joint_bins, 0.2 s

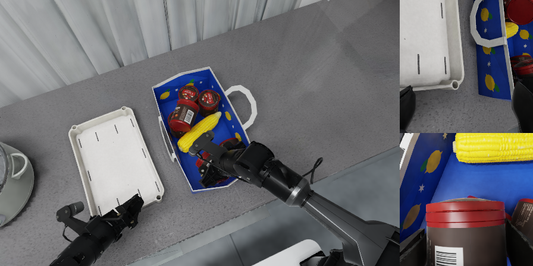R joints 23 92 -80 0 56 8, 358 -119 102, 39 19 -90, 38 -92 -3, 63. L joints -13 76 -59 -47 43 6, 326 120 145, 51 -58 -64, -10 -78 62, 82. Camera 162 -7 793, 39 -15 -91, -39 -92 -1

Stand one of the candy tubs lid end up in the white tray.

128 127 121 128 133 128 125 125 168 77 104 154 131 203
